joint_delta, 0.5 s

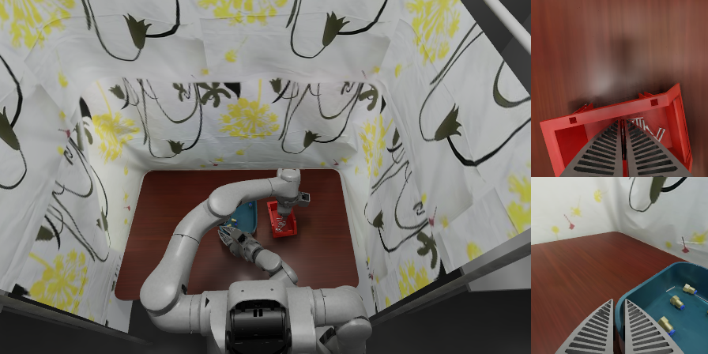R joints -93 -11 -37 -135 -19 -45 18, 402 145 62, 63 62 -46, 73 -68 9, 12. L joints -18 -14 111 -57 -44 60 -52, 472 -131 24, 0 0 -100, -100 9 0, 2. Camera -135 -3 1289, 55 -4 -83, -5 -100 1

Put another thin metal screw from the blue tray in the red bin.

R500500500500500500500496 L499501499498500501499515
